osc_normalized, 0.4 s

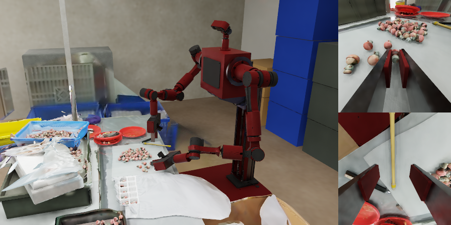R 480 6 57, 0 0 -100, 55 83 0, 50. L 560 254 26, 51 -74 -43, -82 -57 0, 11. Camera 989 1676 868, -32 -88 -34, -94 34 0

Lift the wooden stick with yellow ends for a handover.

[0.015, -0.002, -0.111, 0.000, 0.000, 0.000, 0.48, -0.003, -0.004, -0.001, -0.002, -0.007, 0.000, 0.49]
